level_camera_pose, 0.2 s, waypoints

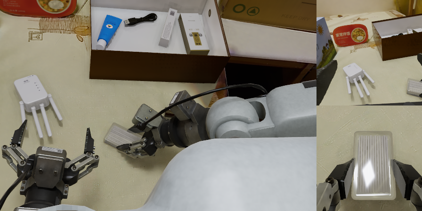R 92 812 403, -52 82 24, 41 0 91, 51. L -49 619 325, 1 25 97, 100 2 -2, 100. Camera 829, 17 84 52, 98 -20 0
R523703351448582524541500591051 L488655331501525597600502498100

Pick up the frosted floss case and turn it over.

R523698351448582523541500591039
